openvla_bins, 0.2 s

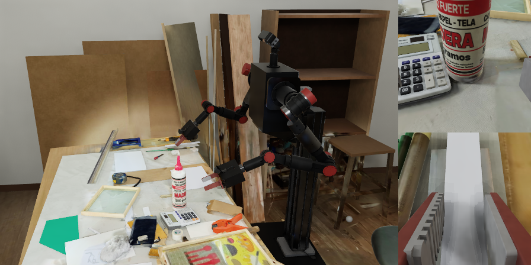R -134 66 2224, -69 72 8, -25 -34 91, 22. L 30 219 1543, -92 39 1, -12 -32 94, 70. Camera 849, 0 -94 -34

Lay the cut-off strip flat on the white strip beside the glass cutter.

128 130 129 128 128 128 66 128 128 128 128 128 128 255
